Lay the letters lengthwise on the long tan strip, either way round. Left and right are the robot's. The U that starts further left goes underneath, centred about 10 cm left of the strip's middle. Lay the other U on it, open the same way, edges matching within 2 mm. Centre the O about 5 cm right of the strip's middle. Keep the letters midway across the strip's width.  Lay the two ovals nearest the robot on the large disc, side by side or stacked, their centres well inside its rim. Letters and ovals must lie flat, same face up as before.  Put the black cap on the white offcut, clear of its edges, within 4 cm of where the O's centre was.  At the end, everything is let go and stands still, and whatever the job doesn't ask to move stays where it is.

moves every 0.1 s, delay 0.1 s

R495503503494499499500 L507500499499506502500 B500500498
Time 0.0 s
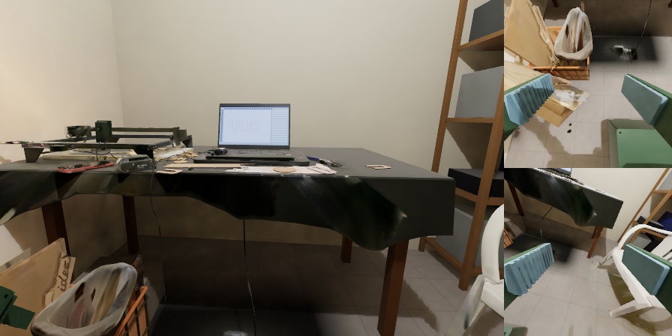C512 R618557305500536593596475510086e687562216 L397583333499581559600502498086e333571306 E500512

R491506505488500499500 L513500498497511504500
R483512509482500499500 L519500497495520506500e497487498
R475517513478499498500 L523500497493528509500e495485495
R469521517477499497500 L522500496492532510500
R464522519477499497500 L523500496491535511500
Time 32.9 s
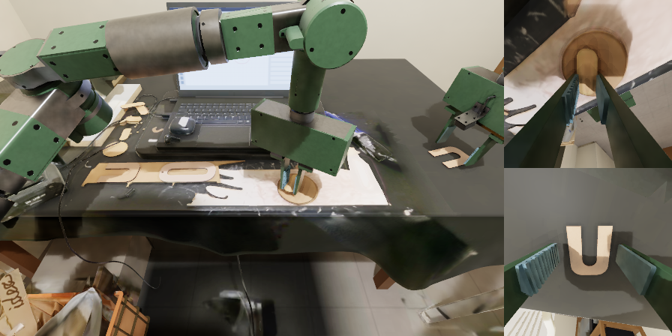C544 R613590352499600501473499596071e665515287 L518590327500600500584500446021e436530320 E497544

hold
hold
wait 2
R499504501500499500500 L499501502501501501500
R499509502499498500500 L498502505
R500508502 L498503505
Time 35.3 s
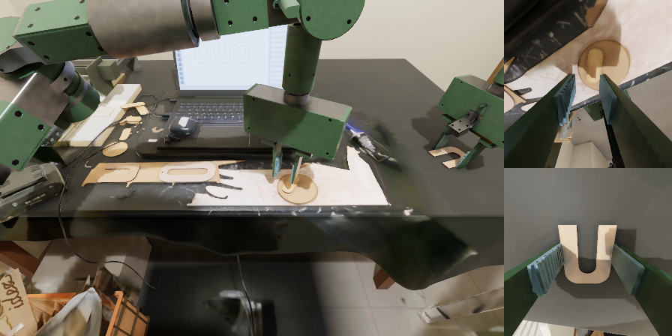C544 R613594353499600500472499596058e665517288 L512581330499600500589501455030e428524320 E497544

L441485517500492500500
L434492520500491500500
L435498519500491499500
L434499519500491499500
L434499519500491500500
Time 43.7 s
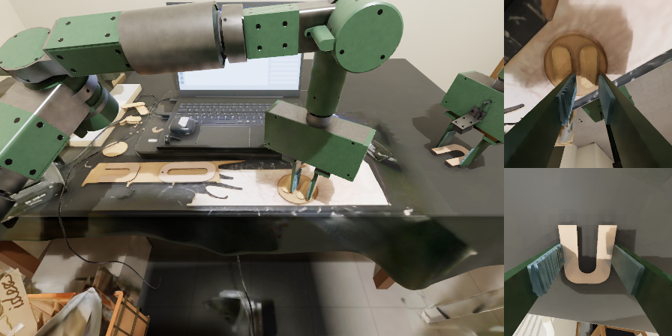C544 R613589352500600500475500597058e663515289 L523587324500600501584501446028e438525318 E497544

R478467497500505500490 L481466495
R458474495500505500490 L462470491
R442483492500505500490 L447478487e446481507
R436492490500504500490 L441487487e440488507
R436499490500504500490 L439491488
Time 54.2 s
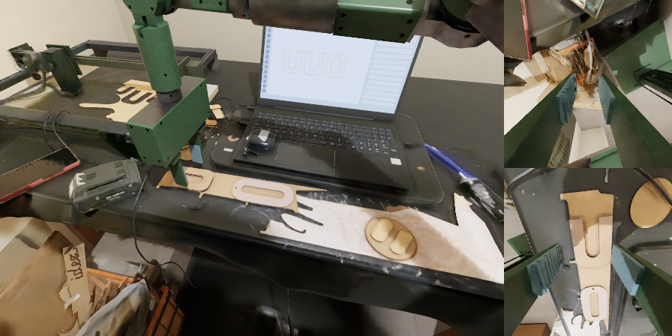C544 R469583330500600500534500594055e550509311 L402566295500600501584501446027e330531288 E497544

R513497478500508500479e517493505
R513500478500508500484
R512502478500508500490
R509509485500506500500
R505514492500504500500
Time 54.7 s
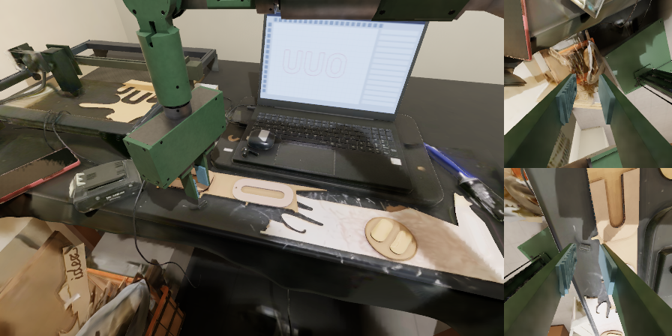C544 R475584319500600500548500588028e557504312 L402566295500600501584501446027e330531288 E497544

R502513497
R501512500
R500508500
R500505500
Re501506505
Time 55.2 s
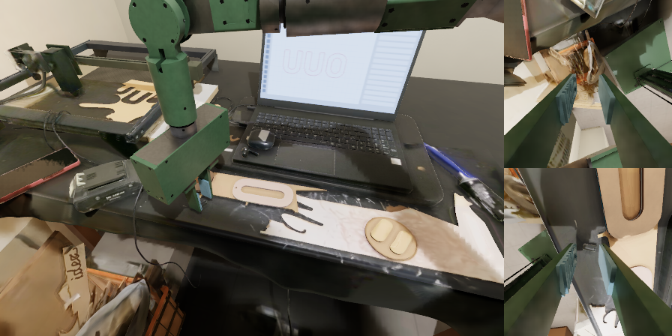C544 R475590318499600500549501587027e558506314 L402566295500600501584501446027e330531288 E497544

Re501506504
hold
hold
hold
R500504501
R500508502
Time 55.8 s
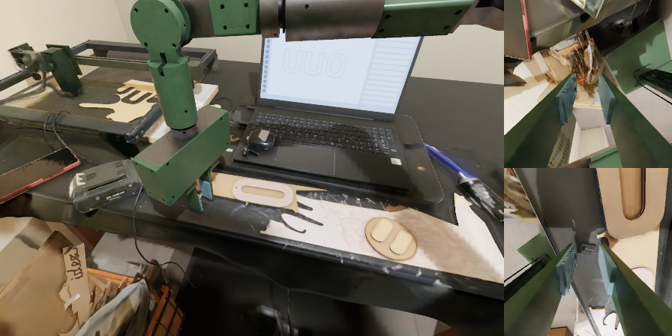C544 R475591318500600500549500587027e558507315 L402566295500600501584501446027e330531288 E497544

R500507501
R500505501
R500502500500500500483
R500501500500500500483
R500500500500500500493
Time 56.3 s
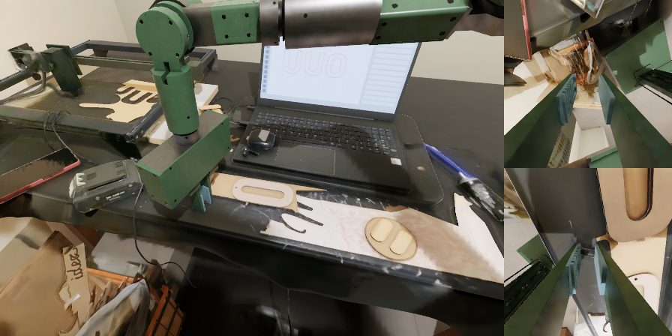C544 R476593319499600500549501587017e558509315 L402566295500600501584501446027e330531288 E497544

R500500500500500500493e501504503
R500500500500500500493e501504503
hold
R500497500
R500494500
R504487500
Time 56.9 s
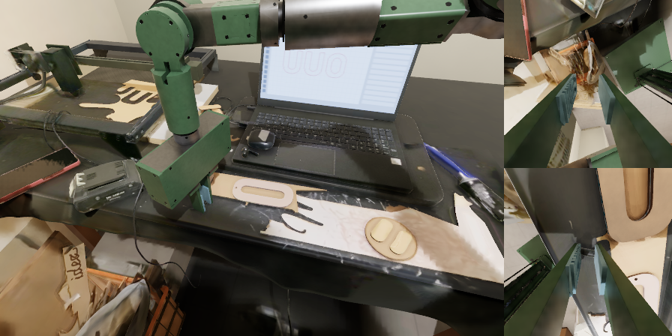C544 R476593319500600500549500587017e560508316 L402566295500600501584501446027e330531288 E497544

R507481499
R522482496
R536485494
R551490493
R562495490
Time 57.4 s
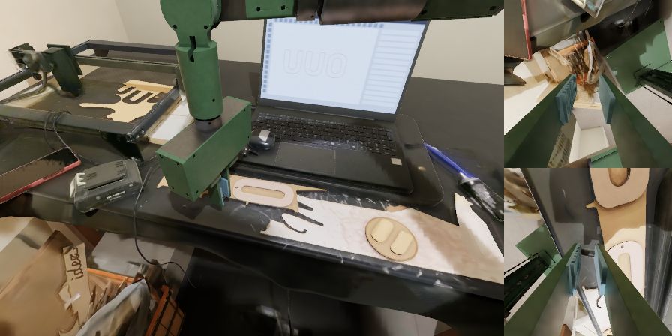C544 R491585315500600500549500587017e573502315 L402566295500600501584501446027e330531288 E497544

R565497489
R564497491
R564498492
R564498491
R564498490e565491481
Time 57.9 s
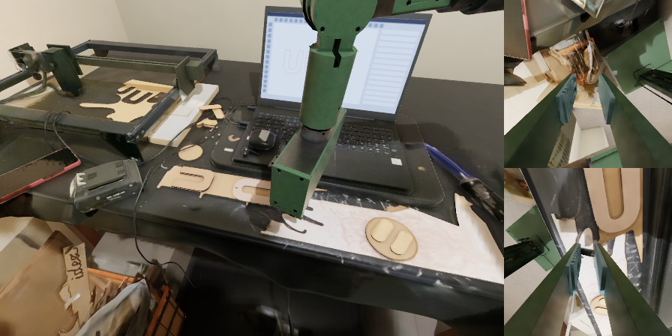C544 R526585308500600500549500587017e607497312 L402566295500600501584501446027e330531288 E497544

R564498490e565493475
R564498491
R564499491
R565499490
R565498490
